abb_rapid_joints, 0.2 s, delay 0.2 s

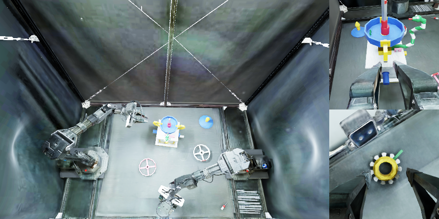R joints 18 26 7 34 37 -64, -233 -2 37, -44 25 -86, 50 86 0, 54. L joints 58 -10 34 -77 58 104, 210 122 249, -13 -92 -38, -99 13 2, 17. Camera -230 48 1236, 46 -3 -89, 0 -100 3
T_ROB_R: MoveAbsJ [18.5,26.3,6.9,33.6,36.9,-64.1], vmax, fine, tool0;
T_ROB_R: g_MoveTo 54.2;
T_ROB_L: MoveAbsJ [57.7,-10.3,33.9,-77.5,58.4,103.8], vmax, fine, tool0;
T_ROB_L: g_MoveTo 16.8;

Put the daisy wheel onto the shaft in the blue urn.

T_ROB_R: MoveAbsJ [19.1,28.0,6.1,34.1,36.2,-64.5], vmax, fine, tool0;
T_ROB_R: g_MoveTo 55.3;
T_ROB_L: g_MoveTo 16.3;
